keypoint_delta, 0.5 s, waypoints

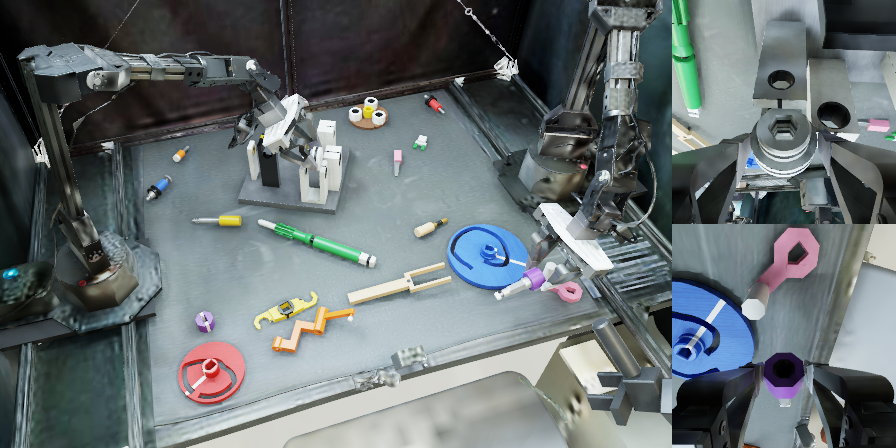R 353 787 585, -29 95 -11, 34 0 -94, 34. L -45 736 846, 52 84 -12, 15 5 99, 48. Camera 864, 0 74 67, 100 0 0

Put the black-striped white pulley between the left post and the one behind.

R500500500512500469489500532 L501502501493498456506503543
